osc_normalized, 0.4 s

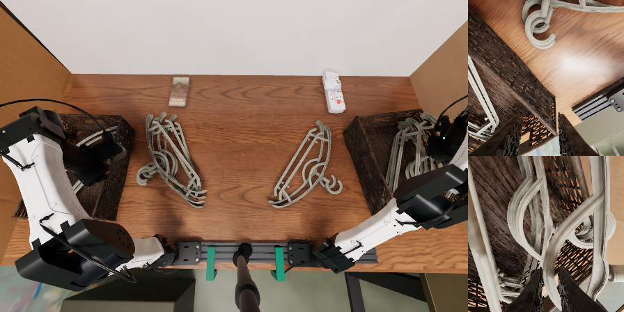R 279 -608 177, -21 -38 -90, -31 -85 43, 11. L 222 408 215, -1 0 -100, -65 -76 0, 31. Camera 61 31 791, 36 1 -93, 1 -100 -1

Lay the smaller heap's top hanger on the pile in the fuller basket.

[0.054, -0.046, -0.155, 0.062, -0.020, -0.006, 1.00, 0.000, 0.000, 0.000, 0.000, 0.000, 0.000, 0.28]
